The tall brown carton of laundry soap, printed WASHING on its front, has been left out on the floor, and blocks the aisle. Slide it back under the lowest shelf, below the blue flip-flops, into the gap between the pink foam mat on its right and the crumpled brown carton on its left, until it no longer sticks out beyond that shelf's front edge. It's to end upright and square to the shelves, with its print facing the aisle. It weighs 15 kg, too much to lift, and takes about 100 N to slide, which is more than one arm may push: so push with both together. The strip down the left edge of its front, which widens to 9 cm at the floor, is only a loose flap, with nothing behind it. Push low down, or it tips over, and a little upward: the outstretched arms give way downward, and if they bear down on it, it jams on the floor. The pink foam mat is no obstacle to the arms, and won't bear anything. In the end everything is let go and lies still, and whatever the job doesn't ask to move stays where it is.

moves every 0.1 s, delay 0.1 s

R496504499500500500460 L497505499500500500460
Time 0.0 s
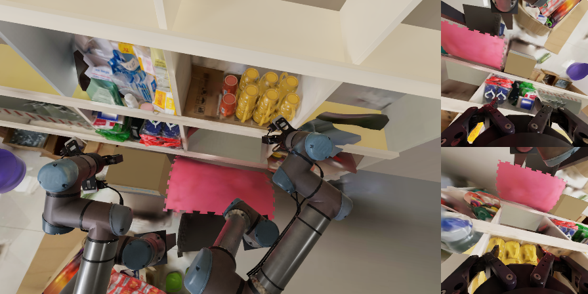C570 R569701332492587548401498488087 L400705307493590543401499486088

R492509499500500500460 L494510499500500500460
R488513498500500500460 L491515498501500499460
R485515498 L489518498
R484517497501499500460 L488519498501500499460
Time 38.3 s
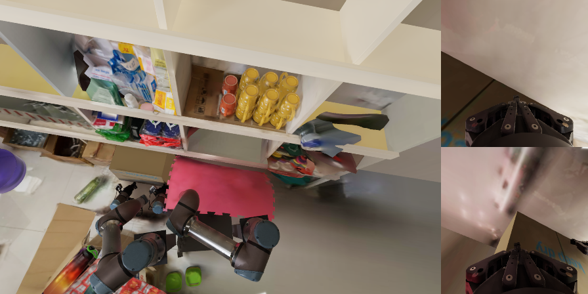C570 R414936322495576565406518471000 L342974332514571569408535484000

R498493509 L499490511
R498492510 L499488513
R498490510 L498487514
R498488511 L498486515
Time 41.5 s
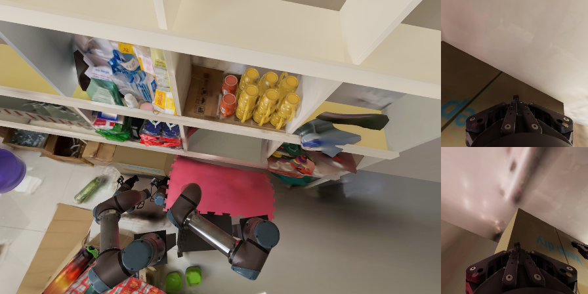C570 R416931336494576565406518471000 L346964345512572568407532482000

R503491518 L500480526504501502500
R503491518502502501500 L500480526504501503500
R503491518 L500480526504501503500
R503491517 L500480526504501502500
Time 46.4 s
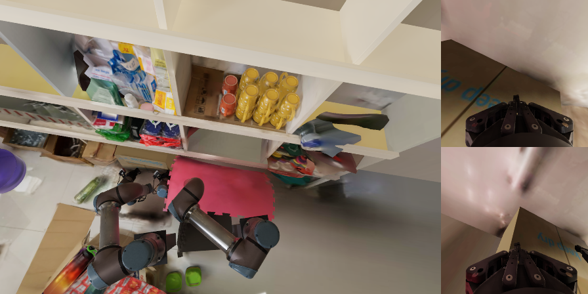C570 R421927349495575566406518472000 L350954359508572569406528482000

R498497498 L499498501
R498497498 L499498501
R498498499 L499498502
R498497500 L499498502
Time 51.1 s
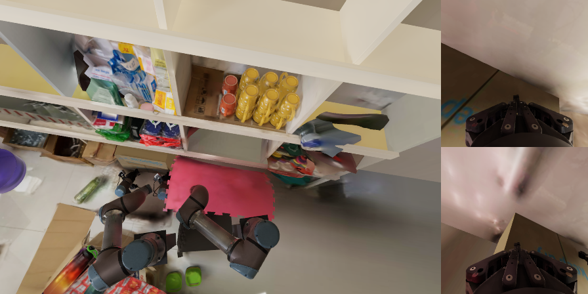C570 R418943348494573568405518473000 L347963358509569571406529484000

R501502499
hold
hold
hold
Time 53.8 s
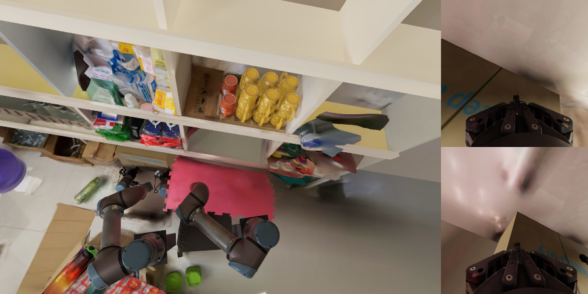C570 R419941353494575566406518471000 L348959363508572569406528482000

R501489518502501502500 L501480524503501502500
R501489518 L501480524503501502500
R501489518 L501480524504501502500
R502489518 L501480524504502502500
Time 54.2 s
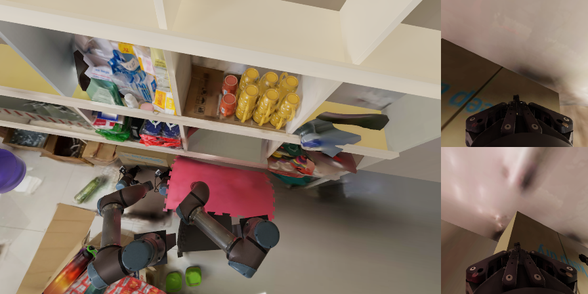C570 R420940355493574567406517471000 L349958365508572569405527482000

R502488519 L501480525504502503500
R502489518 L501480524504502503500
R502488518502502502500 L501480525503501503500
R502488518502502502500 L501480525503501503500
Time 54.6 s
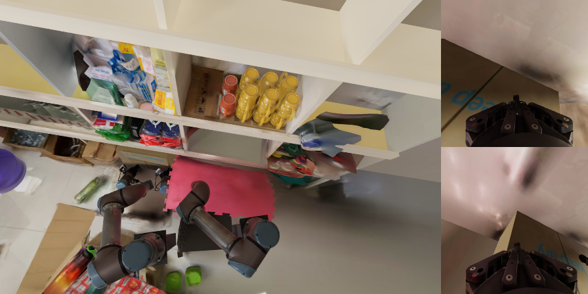C570 R420940357493574567406517471000 L349956367507572569405526483000

R502489518502502502500 L501480525503501502500
R502489519 L501480525503501502500
R502489519 L502480525504501502500
R502489519 L502480525504501502500
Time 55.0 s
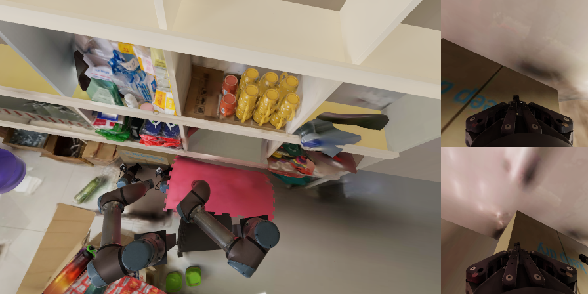C570 R421939359493574567405516472000 L350955370506572569405525483000

R502490518 L502480525504501502500
R502490518 L502479525503501502500
R502489518 L502479525503501502500
R502489518 L502479525503501502500
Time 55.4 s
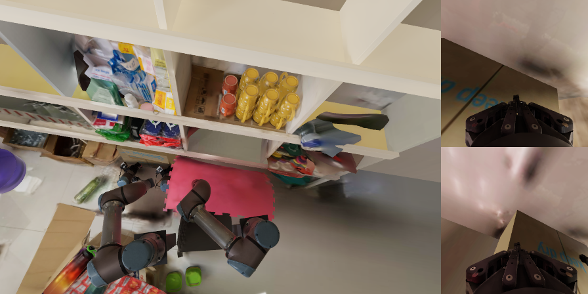C570 R421938361492574567405516472000 L350954371506572570404524483000

R502489518502501502500 L502480525503501502500
R502489518 L502479525504501503500
R503489519 L502479525504502503500
R503489519 L502479525504502503500
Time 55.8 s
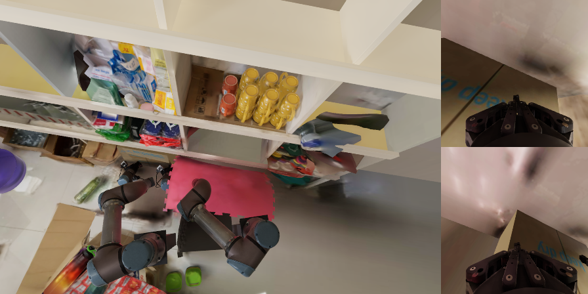C570 R421938363492574567405515472000 L351953374505572569404523483000

R503489518 L502479525504502502500
R502489518 L502479525503501502500
R502489517 L502479525503501502500
R502488518 L502478525503501502500
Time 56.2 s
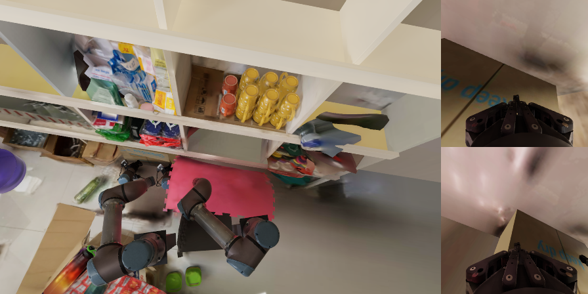C570 R422937366491573567405515472000 L351951376504572569404522483000

R503488518 L502478525504501502500
R503489518502501502500 L503478526504501502500
R502489516 L502480523504501502500
R502490516 L502480523504501502500
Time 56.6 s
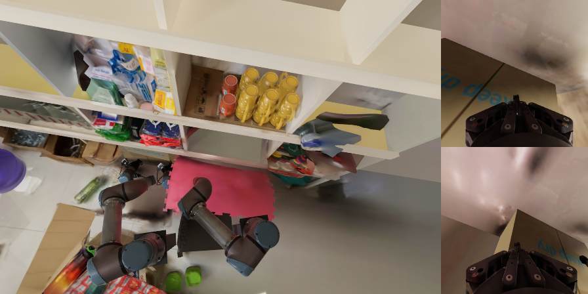C570 R422936367491573567405514472000 L352950378503572569404521483000

R502490516 L502480523504501502500
R502490515 L502480522503501502500
R502490514 L502480521503501502500
R502490514 L502480521503501502500
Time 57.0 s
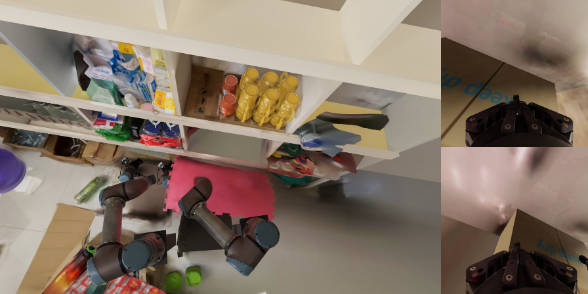C570 R423936369491573568405514472000 L352949380503572570403520483000

R502490513 L501481520503501502500
R502490513 L501481520504501501500
R502489513 L502481521504502501500
R502489512 L501481520504502501500
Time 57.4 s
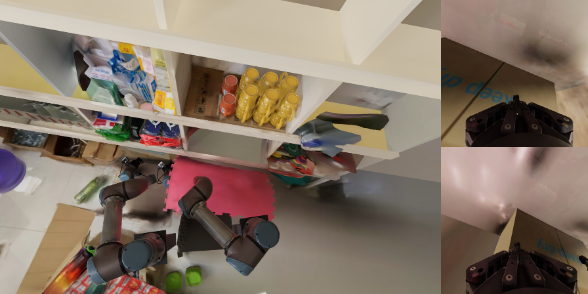C570 R423936370490573568405513472000 L352948380502572569403519483000

R502489511 L501481519504501501500
R502489512 L501481519504501501500
R502489512 L501480519504501501500
R502489513502502501500 L501479520504501502500
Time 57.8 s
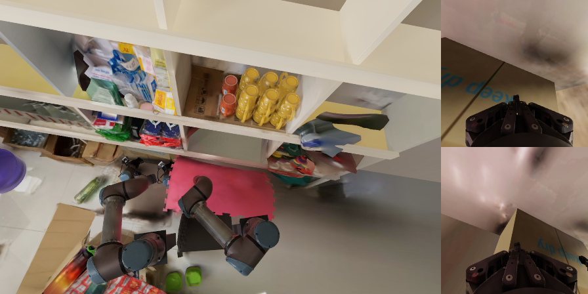C570 R423935370490573567405513472000 L353948381502572569403519483000

R501489513502502501500 L501478521504501502500
R501489514502502502500 L501477522504501502500
R501488514502502502500 L501477522504501502500
R501488514 L501477522504501501500
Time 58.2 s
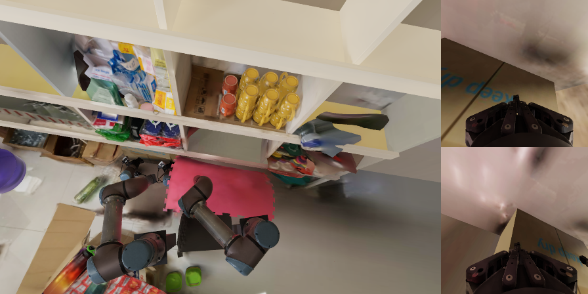C570 R424935371490573567405513472000 L353948381502573569403518483000

R501488513 L501477522505502501500
R502487514 L501476524505502501500
R502486516502502501500 L502475525505502502500
R501486516502502501500 L502475525505502502500
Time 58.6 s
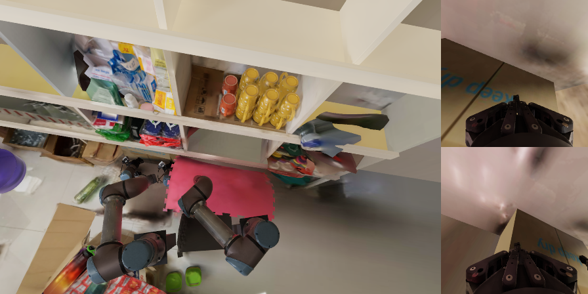C570 R424935370490573567405513472000 L353948381501573569403518483000

R501487515502502501500 L502476524505502501500
R501487514 L501476523505501501500
R500486512502501501500 L500475524505501502500
R500486512 L500475523505501501500
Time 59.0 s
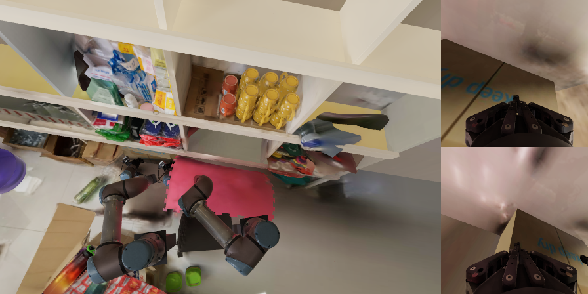C570 R424935371490574567405513472000 L353948381502573569403518483000

R500500500500500500500 L500500500500500500500
R500500500 L500500500
R500500500 L500499500
R499499500 L500498500
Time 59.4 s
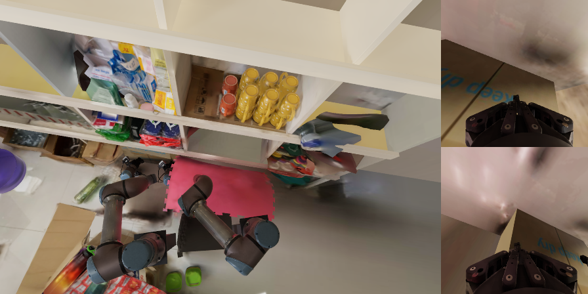C570 R424935371490574567405513472000 L353948381502573568403518483000

R499498499 L500497500
R499498498 L499497499
R500498497 L500497499
R500498497 L499497500
R500497498 L499497501
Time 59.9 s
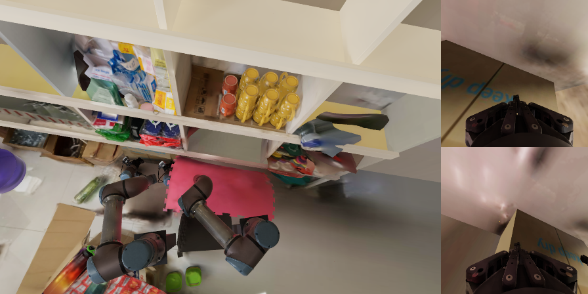C570 R425935370491574567405513472000 L354948380502573568403518483000

R499497499 L499497501
R498497500 L499497502
R498497500 L499497502
R498497501 L499497502
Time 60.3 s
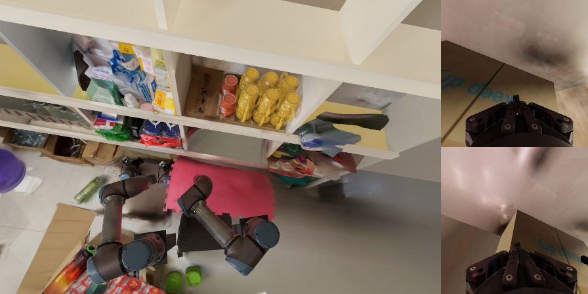C570 R425935370491574567405513472000 L354948380502573568403518483000

R498497501 L499498502
R498498501 L499498502
L499498502
L499499501
hold
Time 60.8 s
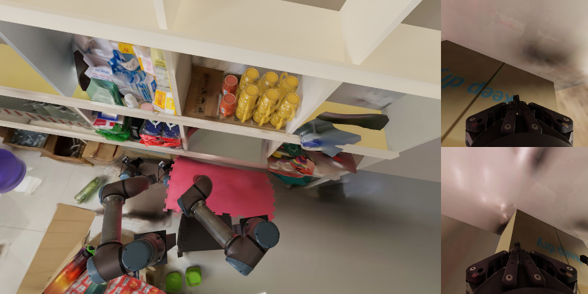C570 R424934370490574567405513472000 L353947380502573569403518483000

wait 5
R499483483500500500540 L498482484500500500540
R497466467500500500540 L496465468500500500540
R494447452500500500540 L494447453500500500540
R491434444500500500540 L493437442500500500540
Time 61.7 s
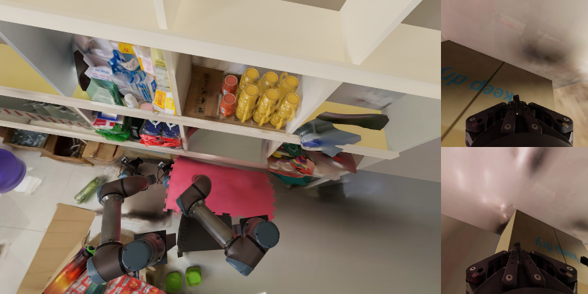C570 R424931367491574567405513472007 L353943378502572569403518484007

R493445454500500500540 L494449452500500500540
R494441453500500500540 L494444452500500500540
R494438452500500500540 L494441451499500500540
R493431449500500500540 L494434447499500500540
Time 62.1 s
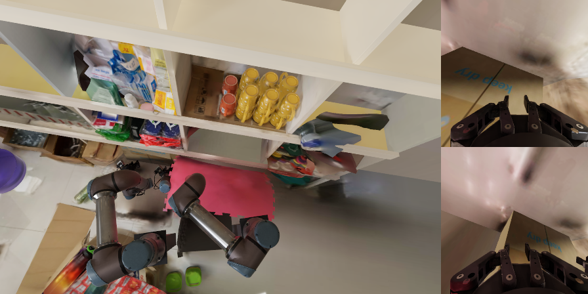C570 R422917355491574567405513473047 L351929366502572569403518484047

R492424446500500500534 L493427444499500500534
R494440457500500500519 L495443456499500500520
R496457470500500500508 L497460469500500500508
R498475482500500500507 L499478481500500500507
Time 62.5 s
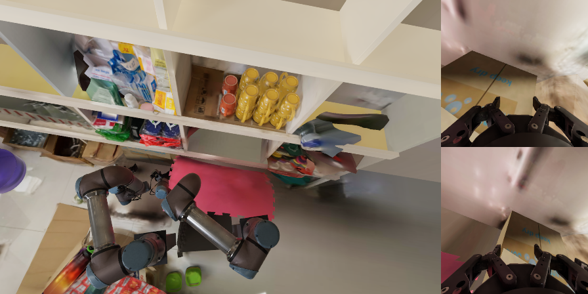C570 R420901344491574567405513473083 L349913354501572569403517484084

R499487491 L500490490
R500493496 L501496494
R500496498 L501500496
R500498499 L501501498
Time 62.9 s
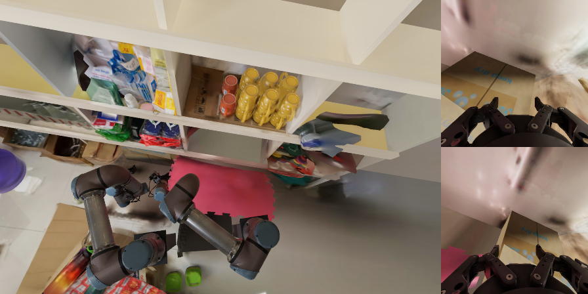C570 R420897341491574567405513473087 L349909351501572569403517484088

L501502499
hold
hold
hold
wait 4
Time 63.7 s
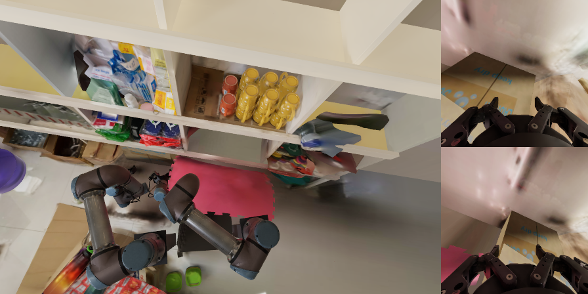C570 R420896341491574567405513473087 L349909351501572569403518484088

hold
R501502500
hold
hold
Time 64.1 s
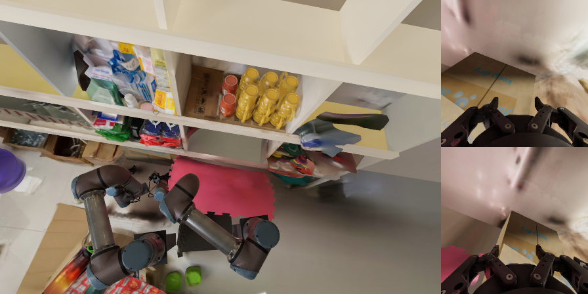C570 R420897341491574567405513473087 L349910351501572569403518484088

hold
hold
hold
hold
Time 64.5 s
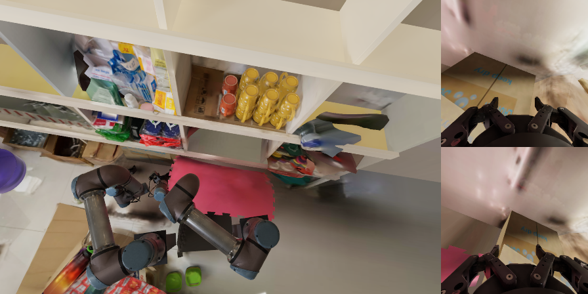C570 R420897341491574567405513473087 L349910351501572569403518484088

done
